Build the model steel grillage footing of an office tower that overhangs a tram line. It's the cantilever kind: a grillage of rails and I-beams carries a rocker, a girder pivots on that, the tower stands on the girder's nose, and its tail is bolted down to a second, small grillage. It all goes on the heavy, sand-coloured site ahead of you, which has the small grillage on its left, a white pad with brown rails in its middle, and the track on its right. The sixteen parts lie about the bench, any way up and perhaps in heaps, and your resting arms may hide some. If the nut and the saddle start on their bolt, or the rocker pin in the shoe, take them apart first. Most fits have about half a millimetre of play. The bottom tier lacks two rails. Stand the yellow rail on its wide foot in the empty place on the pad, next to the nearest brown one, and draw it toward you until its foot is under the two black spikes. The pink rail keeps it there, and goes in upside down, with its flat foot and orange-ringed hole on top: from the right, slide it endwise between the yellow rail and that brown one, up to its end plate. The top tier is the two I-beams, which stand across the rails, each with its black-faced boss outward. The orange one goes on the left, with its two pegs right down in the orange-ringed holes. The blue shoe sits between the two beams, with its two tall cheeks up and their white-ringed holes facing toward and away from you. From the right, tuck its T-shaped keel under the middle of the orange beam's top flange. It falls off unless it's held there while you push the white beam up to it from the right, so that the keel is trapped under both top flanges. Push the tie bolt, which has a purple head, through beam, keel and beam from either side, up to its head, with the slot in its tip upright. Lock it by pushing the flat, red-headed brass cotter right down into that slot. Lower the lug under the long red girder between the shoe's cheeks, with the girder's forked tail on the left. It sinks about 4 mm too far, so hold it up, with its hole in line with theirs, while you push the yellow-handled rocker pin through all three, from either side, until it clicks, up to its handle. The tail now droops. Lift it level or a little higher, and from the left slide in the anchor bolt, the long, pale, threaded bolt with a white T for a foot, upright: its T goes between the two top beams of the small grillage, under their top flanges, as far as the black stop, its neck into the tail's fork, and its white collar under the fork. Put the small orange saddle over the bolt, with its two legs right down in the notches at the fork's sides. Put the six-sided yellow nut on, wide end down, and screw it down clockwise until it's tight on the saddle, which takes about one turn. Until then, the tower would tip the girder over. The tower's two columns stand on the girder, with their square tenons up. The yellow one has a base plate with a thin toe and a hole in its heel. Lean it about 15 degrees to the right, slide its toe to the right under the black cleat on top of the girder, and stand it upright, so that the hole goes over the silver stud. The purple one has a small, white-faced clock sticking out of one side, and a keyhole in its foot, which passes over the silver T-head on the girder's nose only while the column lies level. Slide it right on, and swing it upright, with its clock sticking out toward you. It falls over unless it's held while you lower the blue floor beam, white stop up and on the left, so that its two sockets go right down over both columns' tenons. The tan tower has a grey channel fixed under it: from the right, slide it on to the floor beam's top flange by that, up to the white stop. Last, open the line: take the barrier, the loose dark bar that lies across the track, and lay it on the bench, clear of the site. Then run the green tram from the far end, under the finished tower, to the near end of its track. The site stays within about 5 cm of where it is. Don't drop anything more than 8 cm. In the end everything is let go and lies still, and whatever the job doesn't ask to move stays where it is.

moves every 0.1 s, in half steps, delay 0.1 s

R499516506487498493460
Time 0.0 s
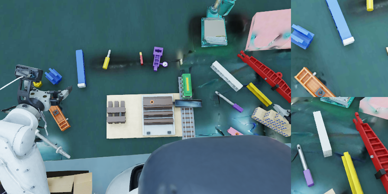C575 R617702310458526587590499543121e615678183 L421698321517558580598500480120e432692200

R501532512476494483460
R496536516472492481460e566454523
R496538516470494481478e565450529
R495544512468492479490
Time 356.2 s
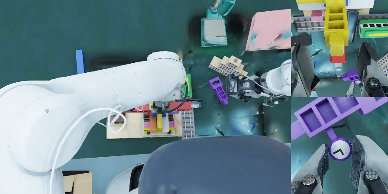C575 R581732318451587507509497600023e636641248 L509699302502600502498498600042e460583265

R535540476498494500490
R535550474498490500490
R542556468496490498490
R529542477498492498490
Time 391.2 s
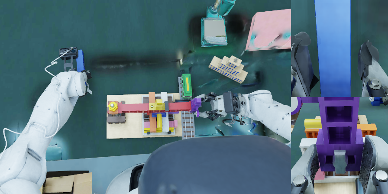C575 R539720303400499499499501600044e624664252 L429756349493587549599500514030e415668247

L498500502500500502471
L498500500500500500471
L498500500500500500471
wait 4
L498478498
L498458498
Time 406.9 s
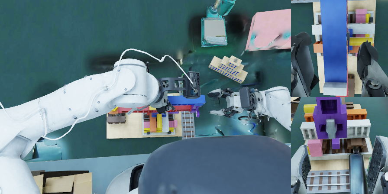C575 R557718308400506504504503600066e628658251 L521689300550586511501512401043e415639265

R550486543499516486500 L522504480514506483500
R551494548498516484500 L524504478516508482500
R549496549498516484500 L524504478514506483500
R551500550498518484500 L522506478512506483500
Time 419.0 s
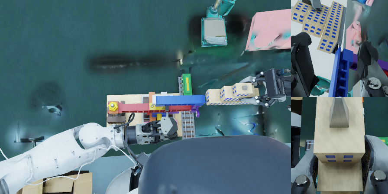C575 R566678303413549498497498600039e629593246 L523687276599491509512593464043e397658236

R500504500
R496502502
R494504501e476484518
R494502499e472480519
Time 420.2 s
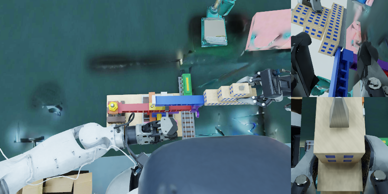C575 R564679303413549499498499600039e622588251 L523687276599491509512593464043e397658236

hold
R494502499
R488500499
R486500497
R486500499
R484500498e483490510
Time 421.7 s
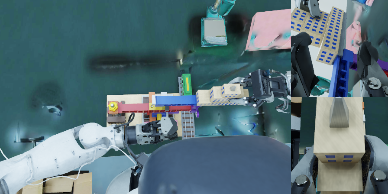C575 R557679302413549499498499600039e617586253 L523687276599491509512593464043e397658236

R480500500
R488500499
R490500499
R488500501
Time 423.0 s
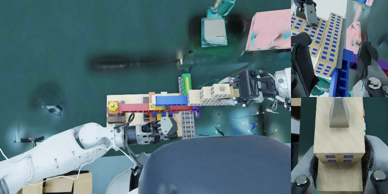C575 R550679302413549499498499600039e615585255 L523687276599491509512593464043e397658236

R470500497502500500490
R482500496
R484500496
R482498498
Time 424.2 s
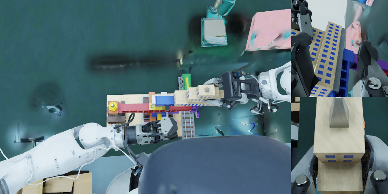C575 R540679302413549500498498600039e610583257 L523687276599491509512593464043e397658236

Re508504497
hold
hold
hold
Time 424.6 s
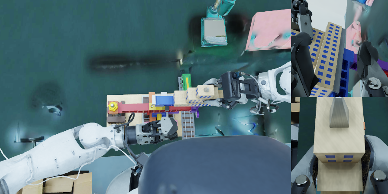C575 R540679302413549500498498600039e611583257 L523687276599491509512593464043e397658236

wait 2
R488500501
R476500499
R470500497
R470500497
R480500498
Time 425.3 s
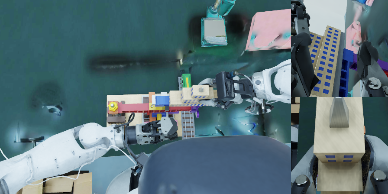C575 R535679302413549500498498600039e609583258 L523687276599491509512593464043e397658236

R482500498
R482502500
R480500498
R488500499
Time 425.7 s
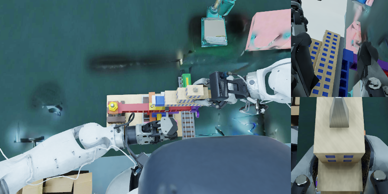C575 R532679302413549500498498600039e607583259 L523687276599491509512593464043e397658236

R488500499e504506502
R486502499e504506504
R484500498
R484500498
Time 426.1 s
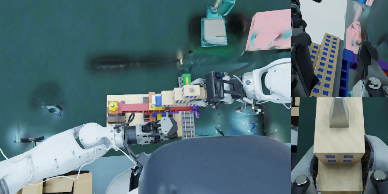C575 R529679302413549500498498600039e607583260 L523687276599491509512593464043e397658236

R490500499
R496500500
R498502500
hold
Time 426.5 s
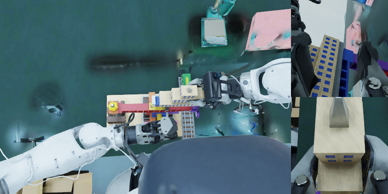C575 R528679302413549499498498600039e606583260 L523687276599491509512593464043e397658236

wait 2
R494500499
R492500499
R490500499
R490500499
R490500499
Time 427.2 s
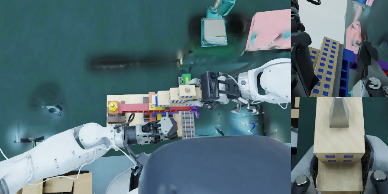C575 R527679302413549500498498600039e606583261 L523687276599491509512593464043e397658236

R490500499
R492500497
hold
hold
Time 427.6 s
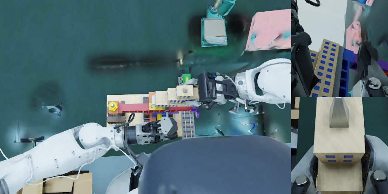C575 R525679301413549500498498600039e605583261 L523687276599491509512593464043e397658236

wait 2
R500500500500500502516
R500500500500500502516
R500500500500500500513
hold
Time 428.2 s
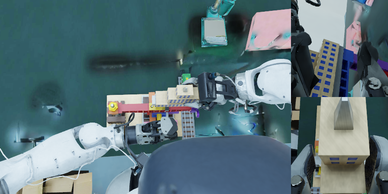C575 R525679301413549499498498600052e605583261 L523687276599491509512593464043e397658236

hold
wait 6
R518490500 L484502498
R536480500 L468504497
R556476504 L462506498
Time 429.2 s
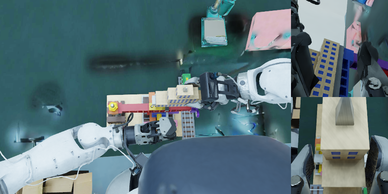C575 R528677301413549499498498600053e607583259 L520687276599491509512593464043e396657235

R566478507 L466504496
R559482510 L474504497
R559492512500502502514e541514476 L474504497
R567500513500502502514e544522479 L470504497
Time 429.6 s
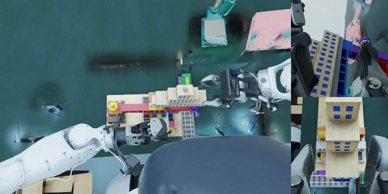C575 R541674301413549498497498600059e613582254 L514687275599491509512593464043e393654232

R575502516500502500508 L466504498
R547500511 L478504502
R545508513 L474506501
R559516510 L462506498
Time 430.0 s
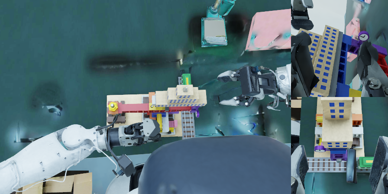C575 R551674303413549499497498600067e619586251 L509688274599491509512593464043e391652230

R571524514 L454508499
R545516511 L472506501
R539526510 L470496501
R549538511e502524522 L458484498
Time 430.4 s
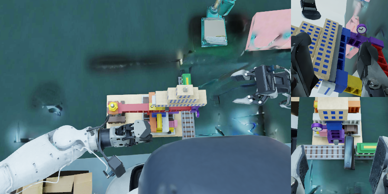C575 R561678305413549499498498600067e623590251 L502688274599491509512593464043e389649227

R557546514e499530528 L450482499
R537534508 L470488499
R529540507 L490496501
R531554511
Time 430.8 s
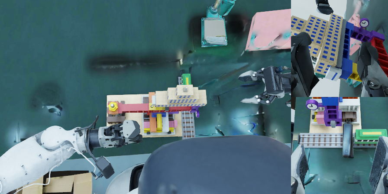C575 R570686308413549499498498600067e624596255 L495686274599491509512593464043e387645223

R537566512498502500500
R521542506
R517544506
R517556512e491544531
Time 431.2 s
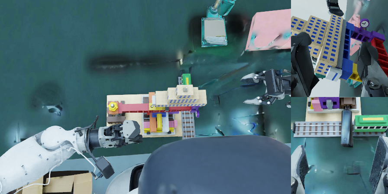C575 R575695309413549499498499600067e624603259 L495686274599491509512593464043e387645223

R523572508e492556533
R514548503
R506548505496500498500
R503560510
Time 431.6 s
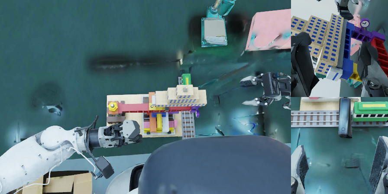C575 R578707311413550499498499600067e623613265 L495686274599491509512593464043e387645223

R503574506
R502550502e503546506
R492548501e502544504
R483556508
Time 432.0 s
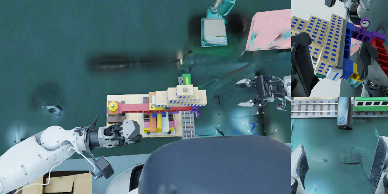C575 R578719313413550499498499600067e621623268 L495686274599491509512593464043e387645223

R478572502
R486546501
R480544498
R469552505
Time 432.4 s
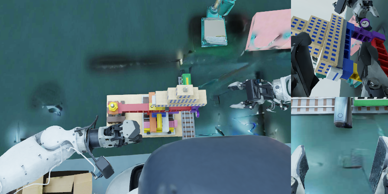C575 R575728313413550499498500600067e618631271 L495686274599491509512593464043e387645223

R464560498e483552506
R478542498e492538499
R480532498
R478530500
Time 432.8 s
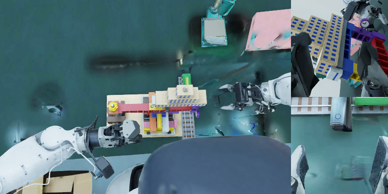C575 R569738314413550499498500600067e615639272 L495686274599491509512593464043e387645223

R478528500
R484522500
R488518501
R490514501
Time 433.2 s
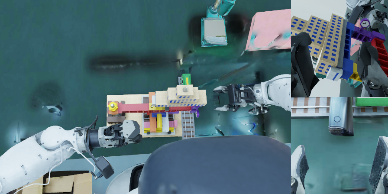C575 R565743314413550499498500600067e612643273 L495686274599491509512593464043e387645223

R492512501
R492512501
R492512501
R492512501
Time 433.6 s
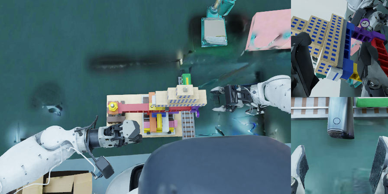C575 R563745314413550498498500600067e611645274 L495686274599491509512593464043e387645223

R494508501
R498504500
hold
hold
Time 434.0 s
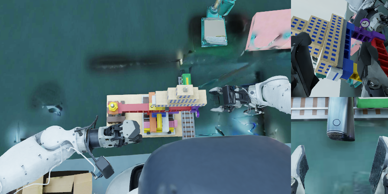C575 R562746314413550498498500600067e610647274 L495686274599491509512593464043e387645223

hold
R490508501
R480514500
R474514499
R474514499
R472516499
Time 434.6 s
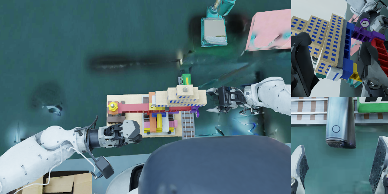C575 R557749314413550499498500600067e608649274 L495686274599491509512593464043e387645223

R472516499
R476514499
R482510500
R490506499
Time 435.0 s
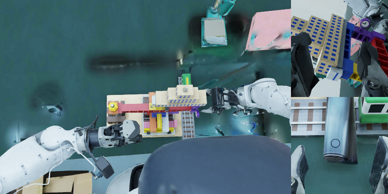C575 R552752313413550499498500600067e605651275 L495686274599491509512593464043e387645223

R490506501
R488506501
R486508501
R492506501
